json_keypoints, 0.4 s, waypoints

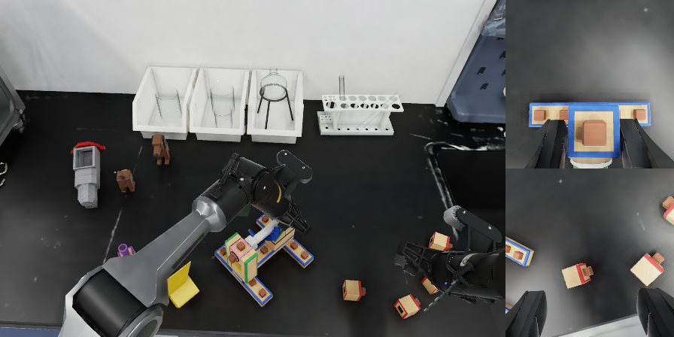R 284 -249 178, 43 18 -88, -30 -89 -33, 56. L 422 -23 131, 32 -33 -89, -72 -70 0, 31. Camera -1 24 766, 65 3 -76, 5 -100 0
{"right": {"points": [231.8, -270.3, 283.5, 295.3, -214.7, 190.2, 272.3, -282.5, 165.0]}, "left": {"points": [383.5, 17.2, 237.5, 404.0, -40.5, 131.3, 440.4, -5.0, 131.2]}}

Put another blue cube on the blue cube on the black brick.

{"right": {"points": [232.3, -269.9, 283.2, 295.9, -214.8, 189.6, 272.2, -282.7, 164.5]}, "left": {"points": [384.1, 17.6, 234.9, 416.6, -29.3, 128.8, 430.9, -15.3, 128.9]}}
